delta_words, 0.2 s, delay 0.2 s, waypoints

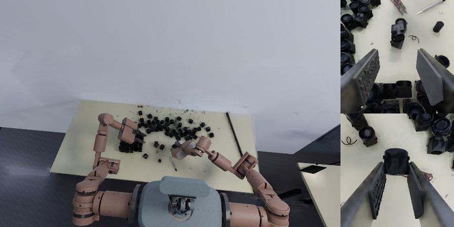R 58 1319 511, -33 85 41, 79 1 61, 25. L -165 1295 568, 69 71 -10, -14 0 -99, 44. Camera 1396, 1 86 51, 100 -1 0

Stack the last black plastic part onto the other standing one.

R left 36 near 12 tipaway 3 ccw 17 tipleft 2 close 6 L right 3 down 1 near 2 tipaway 0
